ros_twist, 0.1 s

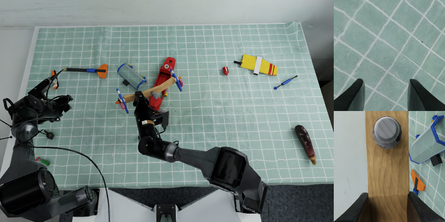R 355 95 163, 93 23 -30, -32 2 -95, 30. L 320 384 130, 33 -5 -94, 55 -80 24, 35. Camera 6 0 928, 36 -1 -93, -2 -100 0

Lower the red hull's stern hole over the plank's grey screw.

right_twist: {linear: {x: 0.000, y: 0.000, z: 0.000}, angular: {x: 0.00, y: 0.00, z: 0.00}}
right_gripper: {position: 0.017}
left_twist: {linear: {x: -0.061, y: 0.128, z: -0.064}, angular: {x: 0.10, y: 0.38, z: 0.06}}
left_gripper: {position: 0.035}
